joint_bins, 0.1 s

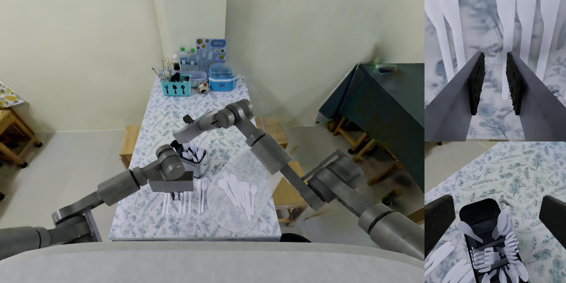R joints 156 -105 -129 -44 35 59 -7, 659 123 248, 51 51 -70, 71 -71 0, 78. L joints -114 -95 148 -79 -18 96 -60, 458 157 37, -1 1 -100, 3 -100 -1, 19. Torso joints 359. Base. Head 0 49. Camera 61 2 868, 66 0 -76, 0 -100 0

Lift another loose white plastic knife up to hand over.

128 128 128 128 128 128 128 215 128 127 128 130 128 126 128 51 128 128 128 128 128 128
